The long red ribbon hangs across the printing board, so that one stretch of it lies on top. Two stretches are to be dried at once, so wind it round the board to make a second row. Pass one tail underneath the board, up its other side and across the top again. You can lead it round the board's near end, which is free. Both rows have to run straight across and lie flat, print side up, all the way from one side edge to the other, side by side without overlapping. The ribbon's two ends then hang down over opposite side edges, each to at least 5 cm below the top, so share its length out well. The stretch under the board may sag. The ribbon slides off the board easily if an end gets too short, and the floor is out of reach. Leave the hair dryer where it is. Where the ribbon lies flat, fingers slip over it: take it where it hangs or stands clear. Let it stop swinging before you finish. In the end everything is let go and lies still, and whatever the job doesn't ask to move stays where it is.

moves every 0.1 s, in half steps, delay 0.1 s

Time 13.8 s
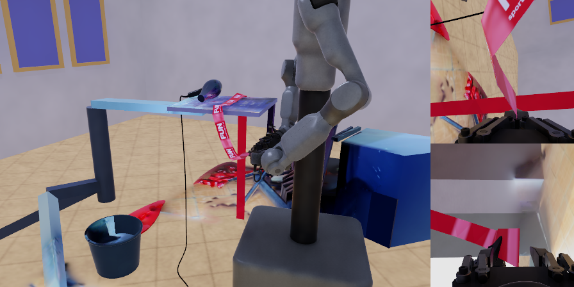C517 R535630610436510424506599509046e605540710 L531623606472522594515405527002e608545512

R498500501500500500461
R500500500500500500479
R500502500500500500493
R501504502 L498496501
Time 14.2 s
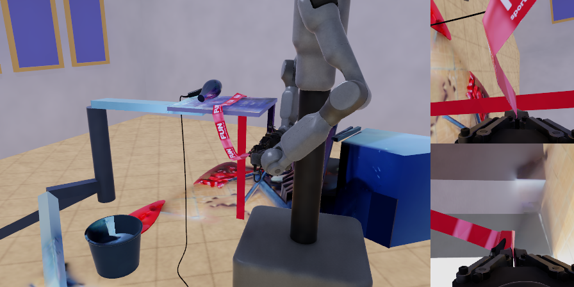C517 R535629609436509424505600508005e605540710 L531624606473523593515405528002e607544511

R501506502 L499496503
R503506501
R503506501 L499498503500500500530
R503506501 L499498503500500500530
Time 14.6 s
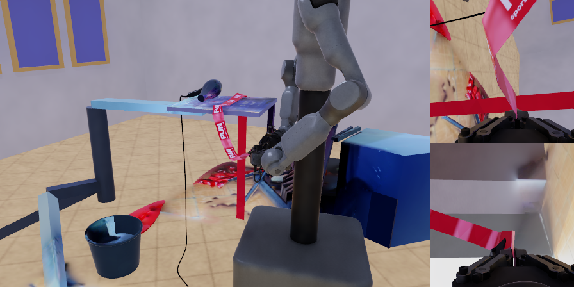C517 R534629609436509424504600508004e604540709 L531624606472523593515405527005e607544511

R503504501 L500500500500500500522
L501506497498500501505
L501506497
L501504497
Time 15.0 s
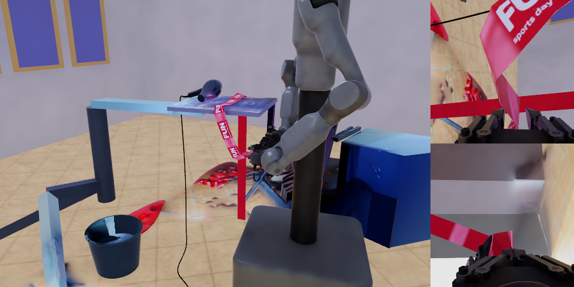C517 R535630610436510424505599509002e605540710 L531623606472522594516405527030e607544511

L501504497
R502500506502500499499 L500502486496500500527
R504500514 L500500477493502500527
R507500533505498497499 L498494447484504501518
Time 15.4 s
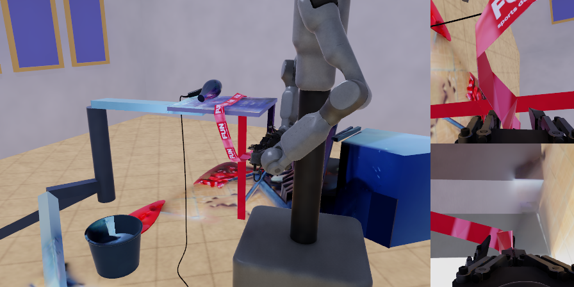C517 R535630610436511424506599509002e605540710 L531623605473524593516406529046e607543509

R511500547508498497499 L494490423478504502500
R514498571512498497499 L490486402472506508500e493436417
R520500584514498496499 L491486395470508512500e482426412
R521500600516498495499 L485492394470514519500
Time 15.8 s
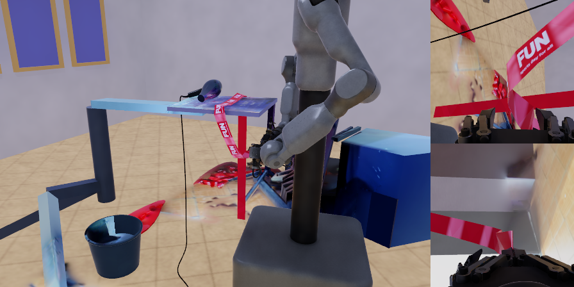C517 R538630620438517423508599515002e606534717 L529622588475540588520413545057e606534497

R525500607516496492499 L478496398472516523500
R525498612519496493499 L464500398473518529500
R524498613520498494499 L460504402476520534500
R525496612517498494499 L456504407480520536500
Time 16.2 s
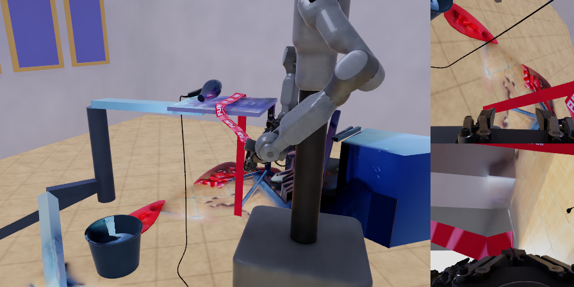C517 R544631640442529424512596527002e610522728 L524621568476552582542429557057e601522485

R525496612517498494499 L455504413483522537500
R525494612519500493499 L448492414487524536500
R527492611519500493499 L440480412489524535500
R526488609519498493499 L440462412491522531500
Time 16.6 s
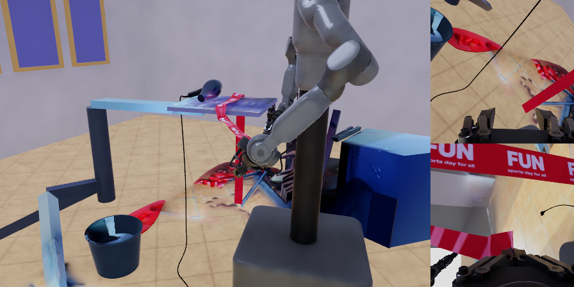C517 R550630661445540427516591538002e615509735 L516620551476554581568450554057e593517480

R524488610520498494499 L443444417493520526500
R525484612520500494499 L448430424495518518500
R527484611519500493499 L455420432496518512500
R527482611520500494499 L462416436497514507500
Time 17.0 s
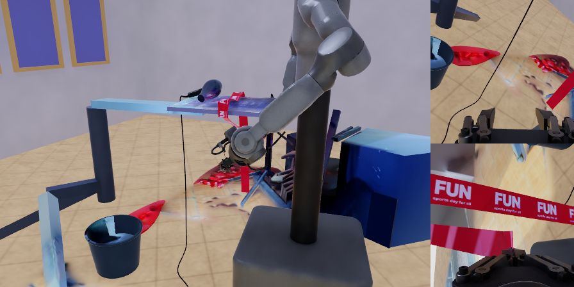C517 R556628682449552432519584550002e622497740 L505607536480553582583464544057e585509476

R525478607520500494499 L467412440499512503500e477452482
R529478607522502493499 L470410445500512500500e475452483
R528474608522502493499 L469408446500512500500
R527470606520502494499 L472412452500510500500
